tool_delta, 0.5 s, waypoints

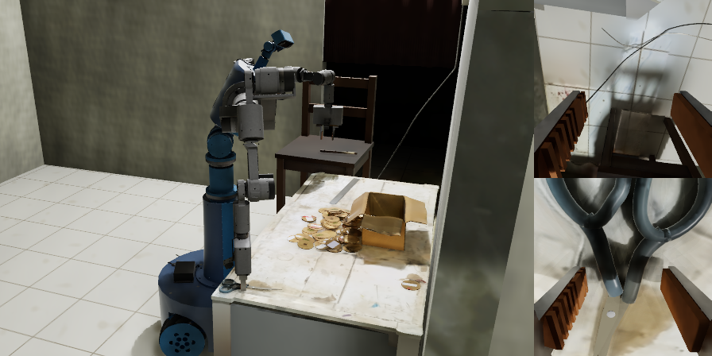R -70 824 1364, 0 100 1, -7 -1 100, 43. L 289 693 2471, 0 100 0, -98 0 22, 47. Base. Head -23 60. Camera 841, 0 34 94, 100 0 0

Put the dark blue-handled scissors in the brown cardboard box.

R500500505500500500501 L500500500500500500499 B500500500
